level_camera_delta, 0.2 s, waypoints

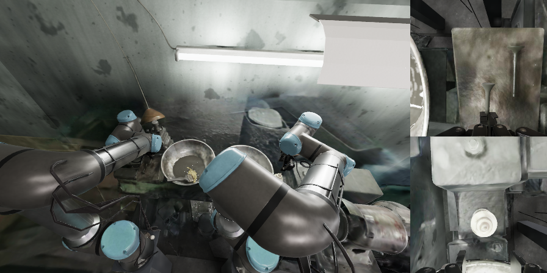R 416 719 484, 0 100 0, -14 -1 -99, 54. L -294 804 585, 18 98 -2, -98 18 6, 5. Camera 847, 2 73 69, 100 -2 0

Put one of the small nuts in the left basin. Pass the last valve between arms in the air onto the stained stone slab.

R516536498501491499501 L497525500500500500518
